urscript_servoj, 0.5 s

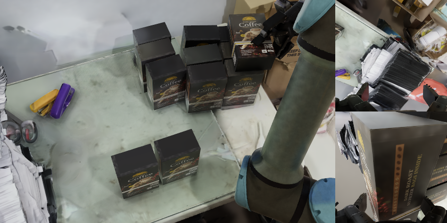R joints 13 -63 91 -52 -61 115, 338 -501 173, 28 89 -36, -31 -27 -91, 88. L joints 72 -127 111 -104 -81 -16, 374 271 428, 51 0 -86, -1 100 -1, 88. Camera 137 195 1007, 30 -41 -86, -81 -59 0
servoj([0.2321, -1.1017, 1.5883, -0.9003, -1.0723, 2.0099]) # right
rq_move(0) # right
servoj([1.2482, -2.2225, 1.9422, -1.8174, -1.4200, -0.2753]) # left
rq_move(0) # left

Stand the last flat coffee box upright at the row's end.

servoj([0.2457, -1.1400, 1.5665, -0.8439, -1.0600, 2.0159]) # right
